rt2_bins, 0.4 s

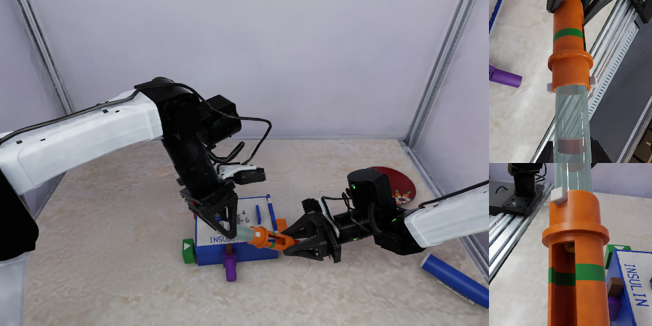R 210 -72 142, -15 96 -22, 98 17 7, 32. L 185 43 218, -35 -39 -85, -70 -49 51, 26. Camera -169 10 665, 77 0 -64, 0 -100 0

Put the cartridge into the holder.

0 127 129 127 128 129 129 255 131 115 121 134 130 128 198
